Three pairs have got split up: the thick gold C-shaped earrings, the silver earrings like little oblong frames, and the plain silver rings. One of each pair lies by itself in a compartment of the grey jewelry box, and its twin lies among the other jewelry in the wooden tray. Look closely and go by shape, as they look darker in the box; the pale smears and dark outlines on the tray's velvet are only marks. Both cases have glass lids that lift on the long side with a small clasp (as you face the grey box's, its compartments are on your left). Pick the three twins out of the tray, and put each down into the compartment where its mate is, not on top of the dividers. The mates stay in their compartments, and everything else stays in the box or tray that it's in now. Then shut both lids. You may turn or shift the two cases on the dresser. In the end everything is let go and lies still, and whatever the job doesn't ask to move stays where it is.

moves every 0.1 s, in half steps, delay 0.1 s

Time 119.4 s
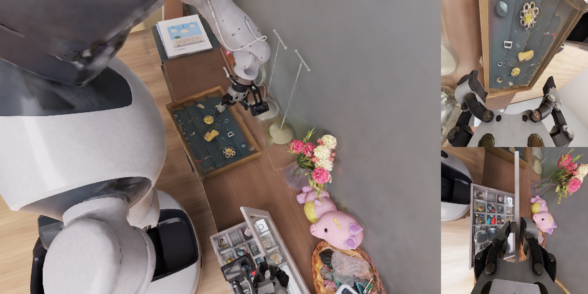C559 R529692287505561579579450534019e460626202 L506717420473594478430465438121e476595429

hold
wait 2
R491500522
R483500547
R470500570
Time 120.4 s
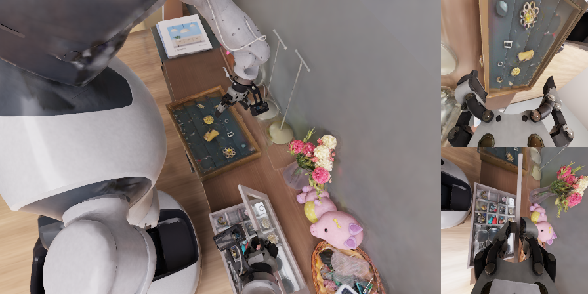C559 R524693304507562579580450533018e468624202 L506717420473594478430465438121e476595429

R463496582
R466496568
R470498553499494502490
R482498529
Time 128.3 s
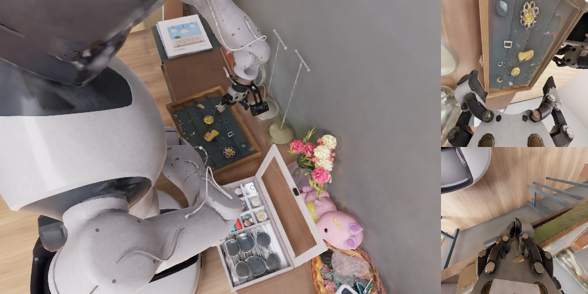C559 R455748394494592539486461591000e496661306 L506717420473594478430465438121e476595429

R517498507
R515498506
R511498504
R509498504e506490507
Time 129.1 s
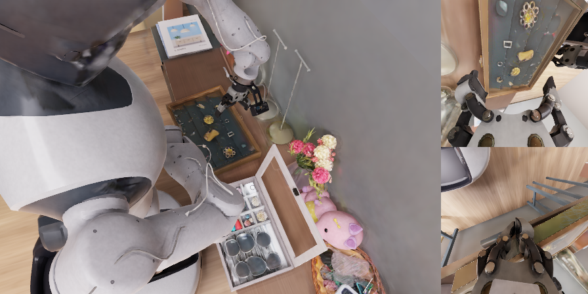C559 R456748395493592538485461591000e498660307 L506717420473594478430465438121e476595429

R507498503
R506500502
hold
hold
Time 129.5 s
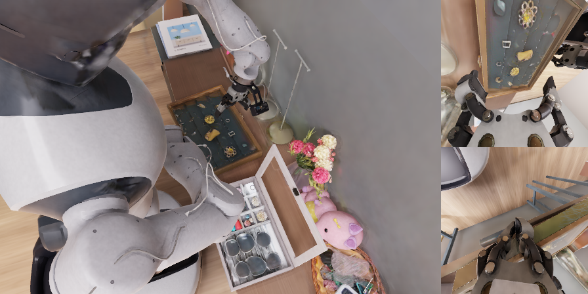C559 R457748395494592539486461591000e498659307 L506717420473594478430465438121e476595429

hold
hold
L516526509502500494500
L530554516506502491500
L526572515503504493500
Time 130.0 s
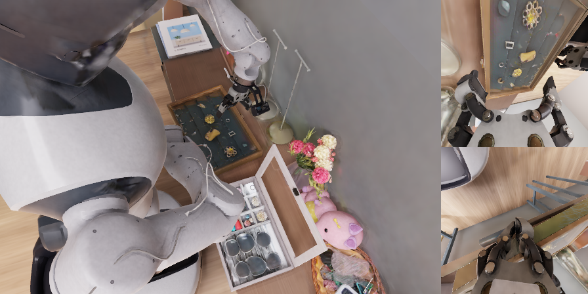C559 R458748395494592539486461591000e498659307 L508721422475595480429468437121e476598429

L522580509500504494500
L500574500496504499500
L485566490490504503500
L480544490492504503500
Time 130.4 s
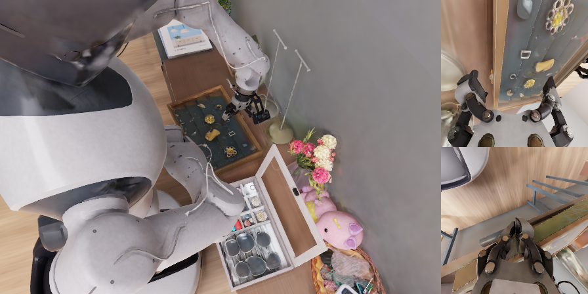C559 R458748395494592539486461591000e498659307 L510735423477595479426469440121e478611427

L483524493494504504500
L488496491
L489482496
L490472492500500504500
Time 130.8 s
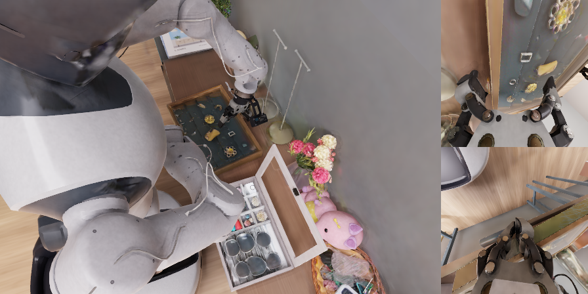C559 R457748395494592539485461591000e498659307 L509738423476594477425467442121e480615424

L490468492
L489462489499498504500
L489460489499496504500
L487454488500496506500
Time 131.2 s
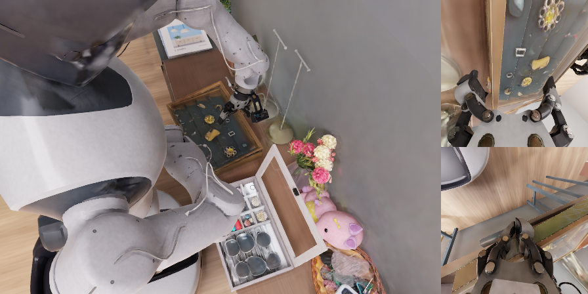C559 R457748395494592539485461591000e498659307 L509731423476594478426467441121e480607425

L484450487500496506500
L480444486500496506500e486448514
L479440483500496506500e480446518
L474434479497494507500
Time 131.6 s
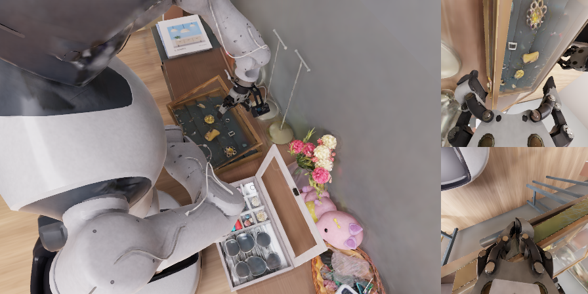C559 R457748395494592539485461591000e498659307 L507720422474594479429467437121e478597426

L471432476496492509500
L464426471496490509500
L459424468496490509500e462438519
L449422465493492512500e454444525
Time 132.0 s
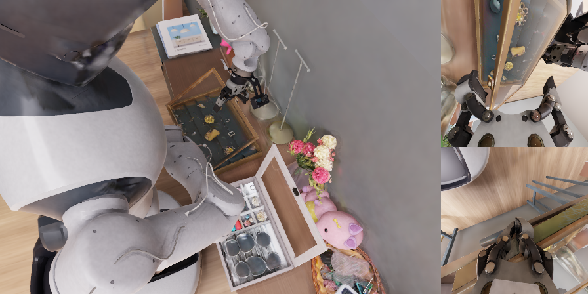C559 R457748395494592539485461591000e498659307 L503705418472593477436464433121e474584428

L444424463490492513500
L448440464493494512500
L454454469494496510500
L468476477493498506500e476490518
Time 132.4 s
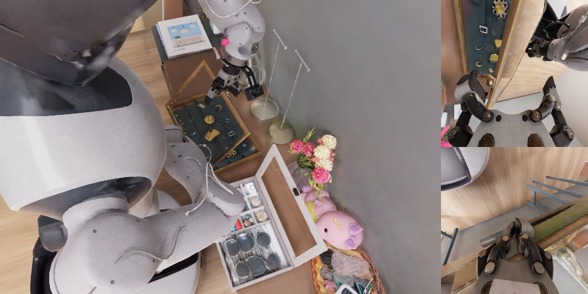C559 R457748395494592539485461591000e498659307 L495691414467591473442458430121e466574430

L483494484494500504500e484504519
L495500491
L495502491
L495500491
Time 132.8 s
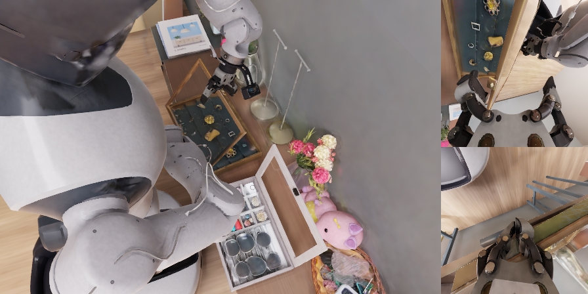C559 R457748395494592539485461591000e498659307 L492689412465589472443456430121e463573432

L495500491
L495502491
L495502491
L497500492
L497500492
L495502491
L497502492
L497502492
R498470484499502502514 L495500491
R496442466497504501506 L495500491
R513414445494510510506 L496500494
R530398435489516517500 L502500501
R555408423485520522511e577448436 L484480491499498502500e475494520
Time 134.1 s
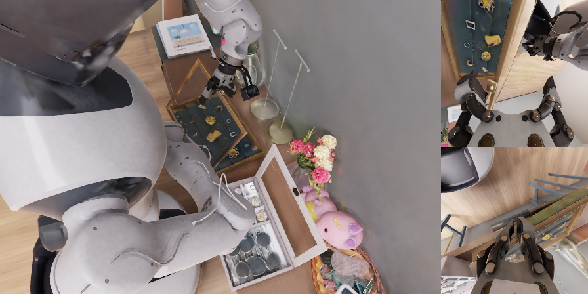C559 R460735387493593535493465593007e505658299 L491689411465589470443454431121e463573433

R563416422484522524509e582430436 L466462482499498504500e458482524
R591426422484524519513 L447446470495496507500
R591432422483526521509 L437440464494496509500
R591436418491530518512e550428402 L427442462493494506500
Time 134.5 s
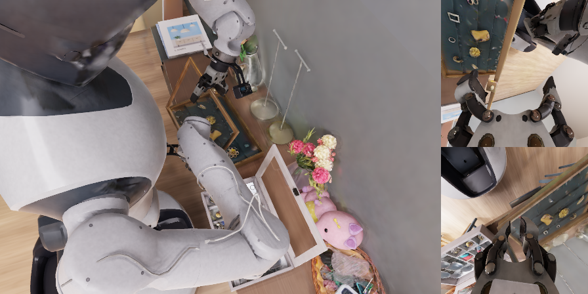C559 R475719371483595525515477596021e519647284 L483682406461586468447450431121e455569436

R586434418499532514508e541426387 L422448463494492504500e417470525
R589436411506536511511 L415456460496492505500e416480527
R589434411514540508508 L413464454494494504500
R575434405517540507509 L418474458496496505500
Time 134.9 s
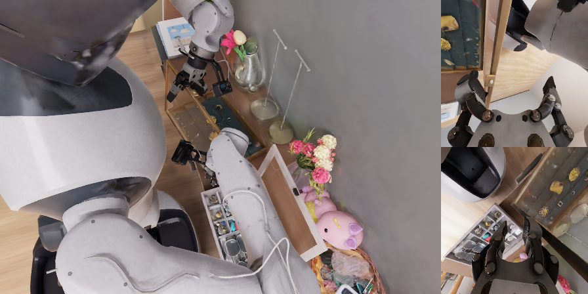C559 R494705356481593531540478589035e524634260 L466672398460583462453445431121e441563439

R571434403521540506506 L424482463496498505500
R569434403524540505509 L440490472
R572434402522542504506 L454496480497498501500e462506515
R571434403521544506508 L480498492e478510513
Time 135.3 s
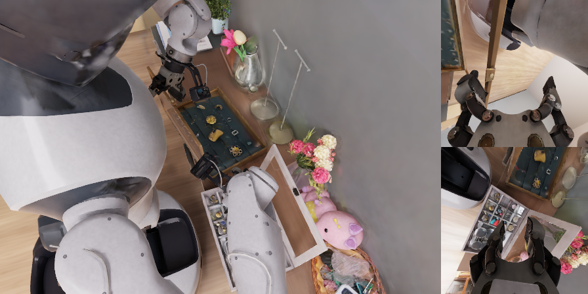C559 R510691338490586550564467569045e512626228 L451669390458581459456442432121e431561441

R573434404522544504506 L496500500
R576436407522542504509 L502502505
R581438412522544504506 L502502505
R601458437522544504506 L502500505
